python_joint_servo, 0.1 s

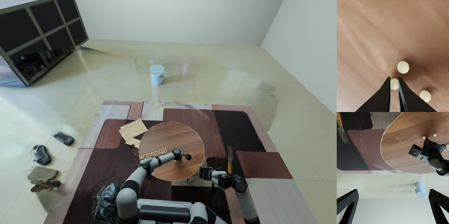R joints 49 77 111 -141 19 -68 -90, 278 -256 335, 57 -2 -82, 1 100 -2, 89. L joints -46 -7 -68 -57 -27 35 -58, 508 -96 18, 14 -9 -99, -94 29 -16, 9. Camera -82 5 1218, 69 1 -72, 6 -100 4
right.servo_j([0.861, 1.337, 1.945, -2.466, 0.328, -1.186, -1.564])
right.gripper.move(0.089)
left.servo_j([-0.796, -0.115, -1.179, -0.988, -0.478, 0.608, -1.009])
left.gripper.move(0.009)

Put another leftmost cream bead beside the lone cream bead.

left.servo_j([-0.796, -0.118, -1.174, -0.983, -0.484, 0.602, -1.007])
left.gripper.move(0.004)
